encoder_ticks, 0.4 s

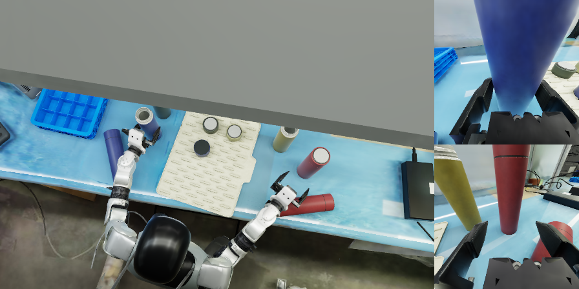R joints -20 -3 -31 -8 -3 28 1, 369 -316 99, 90 -41 -17, -42 -91 -1, 84. L joints -22 25 11 20 -19 8 -18, 416 245 82, 98 -12 -18, -12 -99 1, 62. Camera 53 -124 1328, 28 9 -96, 30 -95 0
1823,2018,1701,1962,2015,2364,2062,84,1801,2331,2174,2277,1830,2135,1847,62

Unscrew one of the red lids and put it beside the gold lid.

1684,1931,1676,2262,2019,2225,2058,84,1801,2331,2174,2277,1830,2130,1847,85
